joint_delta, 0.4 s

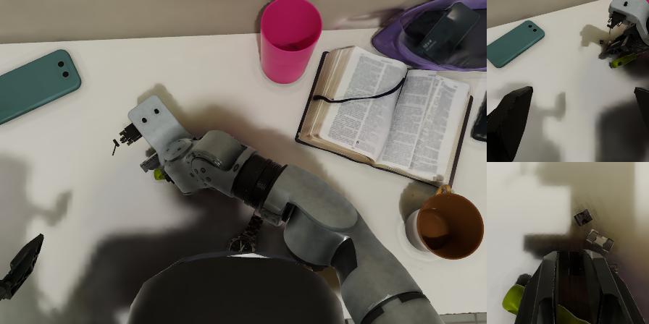R joints -79 9 54 48 74 49 -29, 297 122 12, 39 31 -87, 61 -80 -1, 17. L joints 15 38 77 -51 -14 77 -85, 153 281 189, 77 -30 -57, -34 -94 3, 82. Camera 112 9 721, 22 0 -98, 0 -100 0

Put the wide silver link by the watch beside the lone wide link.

R499501497497501503487499
